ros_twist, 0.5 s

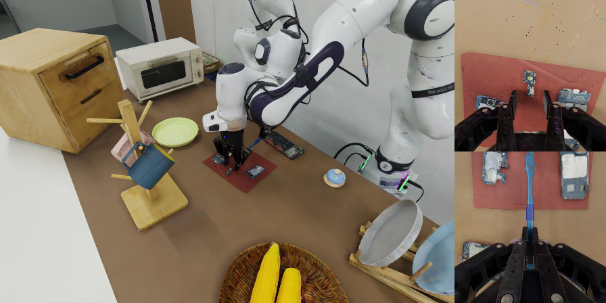R 357 60 67, 29 7 -95, 18 -98 -1, 9. L 517 84 22, 1 4 -100, 30 -95 -3, 40. Camera 898 574 638, -44 -60 -67, -80 59 0

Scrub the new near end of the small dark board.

right_twist: {linear: {x: 0.050, y: 0.007, z: -0.008}, angular: {x: -0.01, y: 0.00, z: -0.01}}
right_gripper: {position: 0.000}
left_twist: {linear: {x: 0.060, y: 0.026, z: -0.022}, angular: {x: 0.01, y: 0.00, z: -0.05}}
left_gripper: {position: 0.039}
